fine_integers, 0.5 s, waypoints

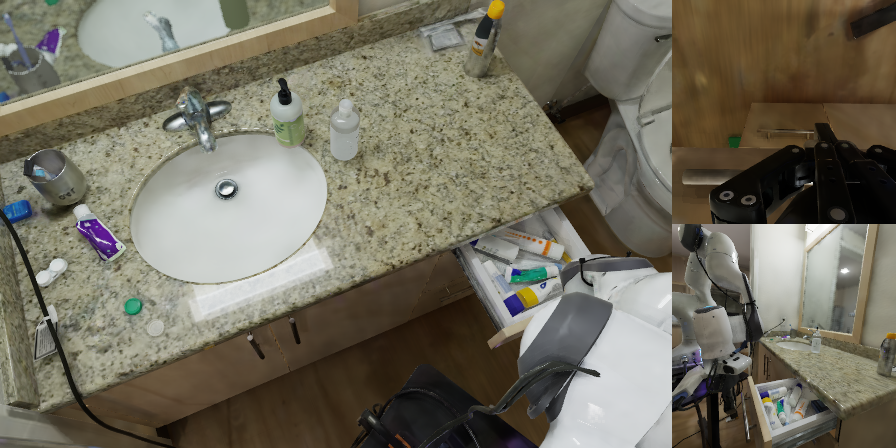R -38 -502 -93, 15 -8 -99, 47 88 0, 0. Camera 195 -18 979, 26 -33 -91, -78 -62 0
-3837,-50196,-9339,7167,28879,-614,0

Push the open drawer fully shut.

545,-52737,-9404,7323,28325,-857,23
